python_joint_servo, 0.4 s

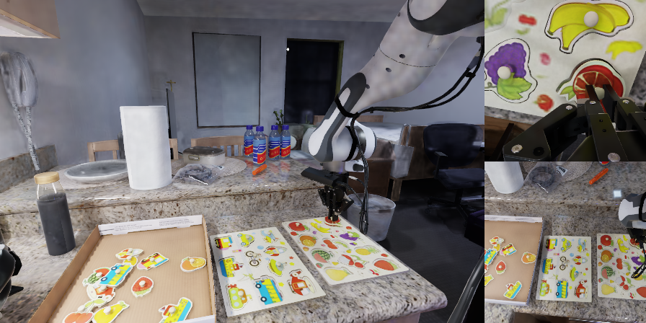R joints -15 21 -4 -123 2 143 70, 536 -191 28, 0 -2 -100, 100 2 0, 12. Camera 10 421 413, 87 -43 -25, -44 -90 0
arm.servo_j([-0.258, 0.363, -0.078, -2.140, 0.029, 2.489, 1.219])
arm.gripper.move(0.012)

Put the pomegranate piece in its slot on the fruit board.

arm.servo_j([-0.241, 0.356, -0.095, -2.153, 0.021, 2.503, 1.244])
arm.gripper.move(0.000)
